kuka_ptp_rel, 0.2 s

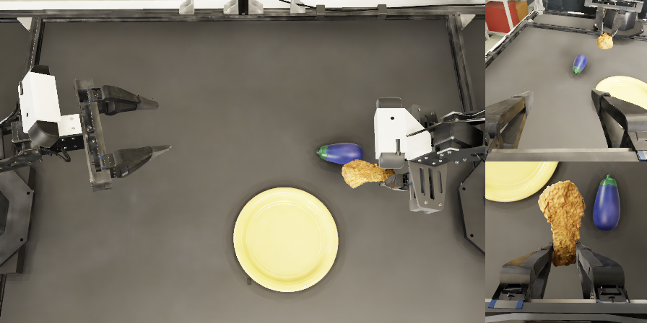R joints -13 -25 57 4 38 -13, 49 -220 105, 3 38 -93, 100 -7 0, 24. L joints 13 -26 65 -3 -25 4, 89 125 209, 25 -94 -25, -97 -25 0, 63. Camera -160 1 784, 32 1 -95, -1 -100 -1

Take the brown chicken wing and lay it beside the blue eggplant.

R: PTP_REL {A1 2.15, A2 0.14, A3 5.47, A4 -1.21, A5 -5.85, A6 3.43}
R: GRIP(0.0)
L: PTP_REL {A1 0.00, A2 0.05, A3 0.00, A4 0.01, A5 -0.06, A6 -0.01}
L: GRIP(62.8)
